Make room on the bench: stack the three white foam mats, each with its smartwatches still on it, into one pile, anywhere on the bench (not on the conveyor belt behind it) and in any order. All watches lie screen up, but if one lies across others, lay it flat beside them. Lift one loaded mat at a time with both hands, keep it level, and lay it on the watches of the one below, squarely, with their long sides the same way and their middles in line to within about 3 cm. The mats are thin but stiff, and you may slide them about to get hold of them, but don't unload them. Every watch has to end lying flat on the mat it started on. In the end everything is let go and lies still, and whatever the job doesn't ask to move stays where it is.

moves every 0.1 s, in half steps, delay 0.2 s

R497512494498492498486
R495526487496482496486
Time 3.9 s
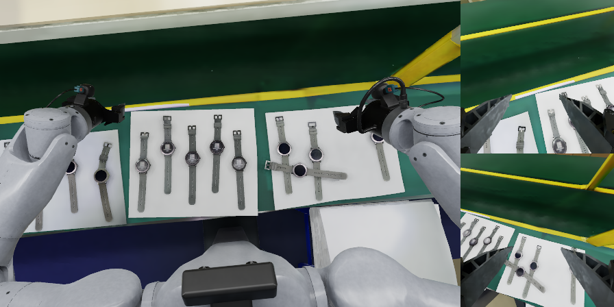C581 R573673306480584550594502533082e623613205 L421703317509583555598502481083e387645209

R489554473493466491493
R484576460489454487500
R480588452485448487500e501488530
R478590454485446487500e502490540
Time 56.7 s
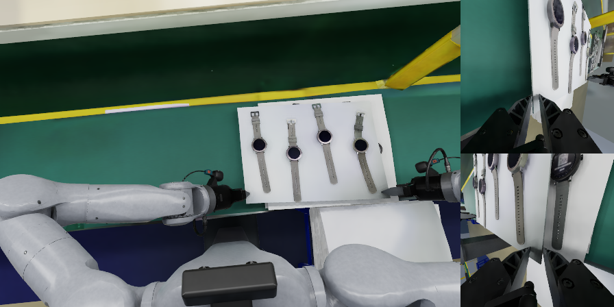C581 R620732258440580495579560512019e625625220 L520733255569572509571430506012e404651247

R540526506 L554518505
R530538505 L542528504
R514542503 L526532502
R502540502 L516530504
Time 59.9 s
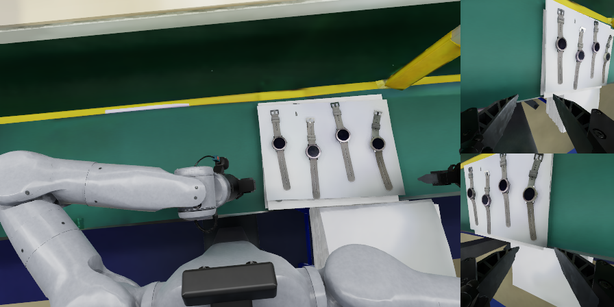C581 R639711267465594503593534512059e624612210 L510712260535593509593464507060e409641257

R503478508 L481478508504500504500
R500490504 L492490503
R500496502 L498496504e498508498
Le498510498
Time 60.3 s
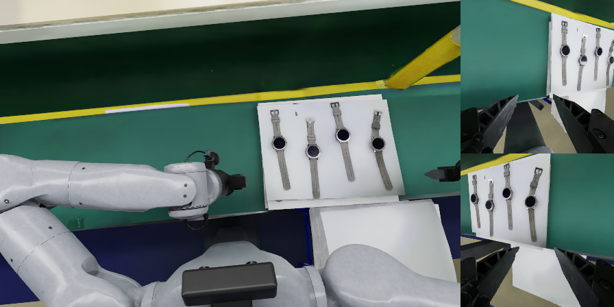C581 R639705269468595505594531511059e623609207 L504706262530595511595469507060e406636255

hold
hold
hold
hold
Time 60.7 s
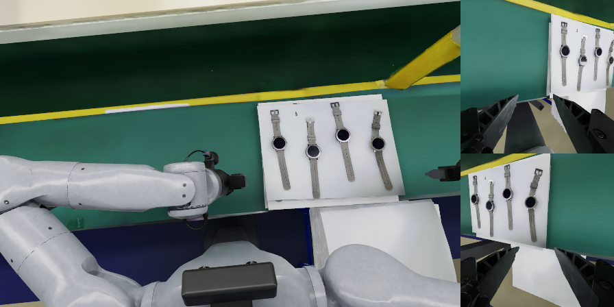C581 R639705269468595506594531511059e623609207 L504706262530595511595469507060e406636254

hold
hold
hold
hold
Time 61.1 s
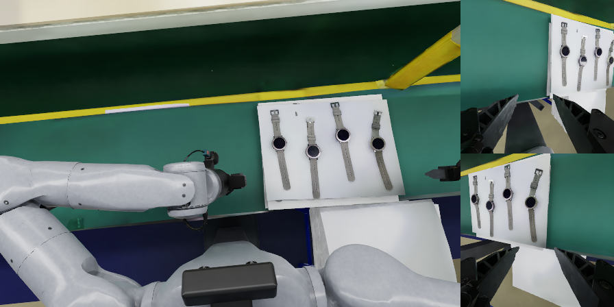C581 R639705269468595506594531511059e623609207 L504706262530595511595469506060e406636254

hold
hold
hold
hold
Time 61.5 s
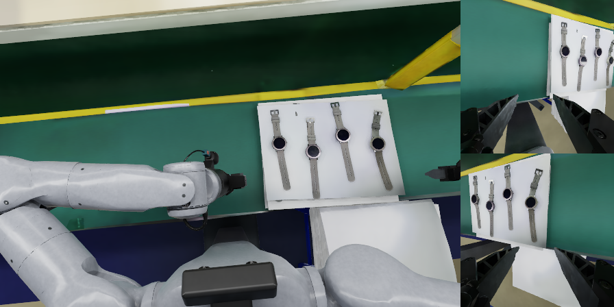C581 R639705269468595506594531511059e623609207 L504706262530595511595469506060e406636254

hold
hold
hold
hold
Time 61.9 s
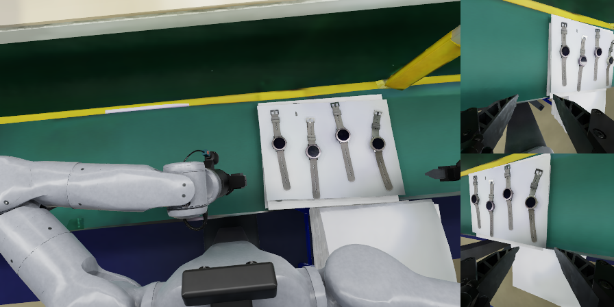C581 R639705269468595506594531511059e623609207 L504706262530595511595469506060e406636254

done
